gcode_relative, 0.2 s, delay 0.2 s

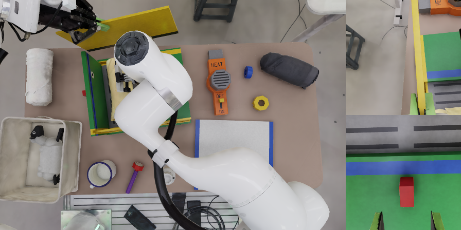R 601 41 133, 1 -8 -100, 99 13 0, 50. L 725 181 308, 9 -67 -73, -99 -13 0, 7. Camera 451 -5 845, 6 1 -100, -2 -100 -1

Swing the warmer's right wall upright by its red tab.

T1 G91 G1 X0.1 Y-1.6 Z-18.0 A0.0 B0.0 C0.0 S50.1
T2 G91 G1 X0.0 Y0.0 Z0.0 A0.0 B0.0 C0.0 S0.3
